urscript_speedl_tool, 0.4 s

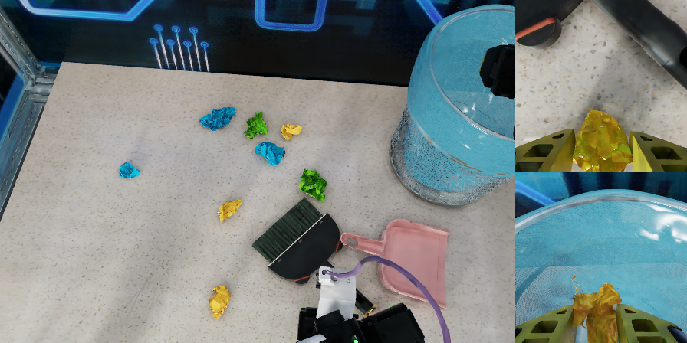R 373 483 423, 6 59 80, 100 3 -9, 23. L 116 732 78, 4 95 32, 99 0 -10, 35. Camera 759, 1 90 44, 100 -1 0

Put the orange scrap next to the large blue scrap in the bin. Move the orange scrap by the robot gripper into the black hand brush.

speedl(in_tool([-0.023, -0.002, 0.022, 0.00, -0.08, 0.00]), a=5) # right
rq_move(200) # right
speedl(in_tool([-0.001, 0.001, 0.002, 0.00, 0.00, -0.01]), a=5) # left
rq_move(172) # left
